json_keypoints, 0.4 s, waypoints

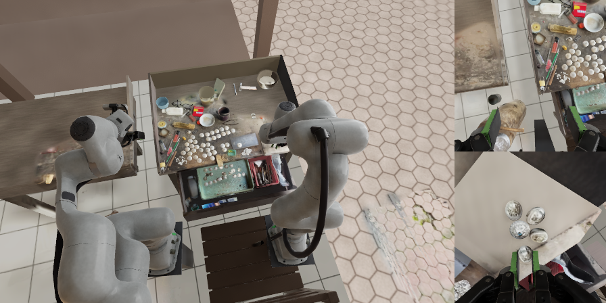R 453 -313 41, -2 -1 -100, -55 -84 2, 20. L 344 360 384, 46 0 -89, 0 -100 0, 88. Camera -196 -5 1238, 47 -3 -88, -7 -100 0
{"right": {"points": [454.6, -311.2, 161.0, 463.6, -296.2, 40.7, 442.0, -329.3, 41.4]}, "left": {"points": [288.8, 359.6, 491.0, 343.8, 305.9, 384.3, 343.6, 413.5, 384.3]}}

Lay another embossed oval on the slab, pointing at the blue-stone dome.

{"right": {"points": [453.9, -313.6, 159.9, 459.7, -305.6, 39.9, 448.3, -322.0, 39.9]}}
